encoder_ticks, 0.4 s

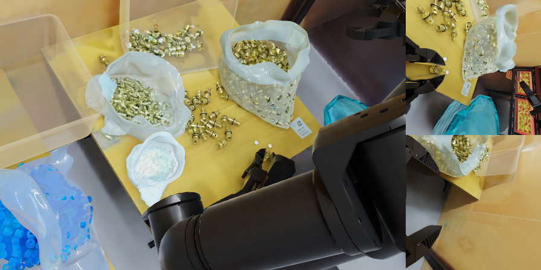R joints 17 -10 -39 -110 10 26 63, 376 -450 192, 77 29 -56, 36 -93 1, 94. L joints -24 35 -110 -83 28 -26 33, 179 -51 39, 51 -76 -40, -83 -56 1, 19. Camera 51 522 884, 26 -46 -85, -56 -79 25
2242,1934,1607,802,2157,2344,2768,94,1773,2444,792,1102,2370,1753,2426,19

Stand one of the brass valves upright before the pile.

2242,1934,1607,802,2157,2344,2768,94,1801,2405,798,1211,2352,1667,2398,6
